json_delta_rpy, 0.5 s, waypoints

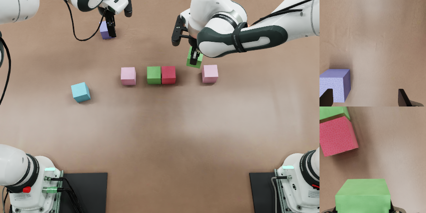R 459 -120 128, -1 -1 -100, 97 -26 0, 59. L 598 231 149, 3 3 -100, -99 -13 -4, 89. Camera -98 24 1029, 35 1 -94, -1 -100 -1

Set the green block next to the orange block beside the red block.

{"right": {"position": {"x": -22.1, "y": 30.6, "z": -9.6}, "rotation": {"roll": 0.5, "pitch": 0.0, "yaw": 13.7}, "grip": 0.20}, "left": {"position": {"x": 58.5, "y": 35.1, "z": -9.7}, "rotation": {"roll": -1.7, "pitch": 2.1, "yaw": 0.9}}}
